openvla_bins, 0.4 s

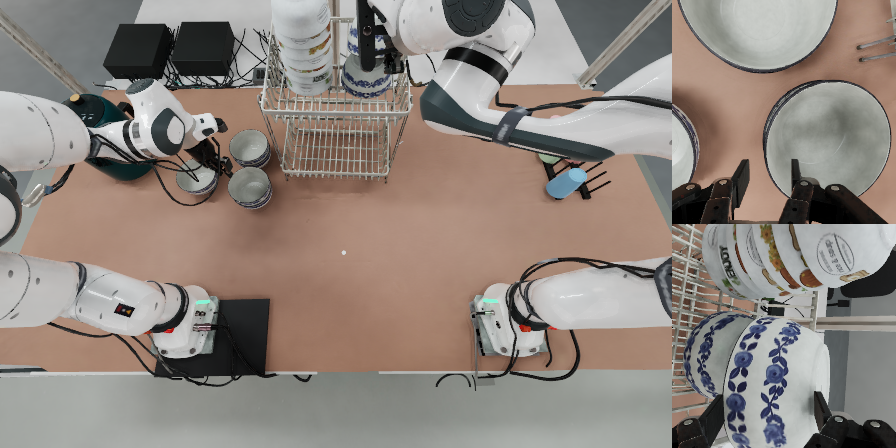R 109 -428 601, -14 -50 86, -11 -85 -51, 76. L -392 -179 922, 18 40 90, 93 22 -29, 40. Camera 936, -2 -36 -93

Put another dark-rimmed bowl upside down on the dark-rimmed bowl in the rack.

125 126 140 139 124 127 104 128 128 128 128 128 128 115
